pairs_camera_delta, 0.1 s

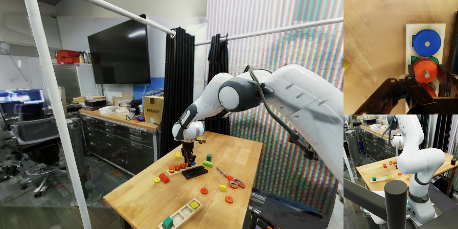R 107 327 922, 2 97 24, 47 20 -86, 35. Camera 563, -1 -97 -23

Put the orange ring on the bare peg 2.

position x=+0 y=+0 z=+0 rotation rx=+0.0 ry=-0.2 rz=+0.0 grip=+14
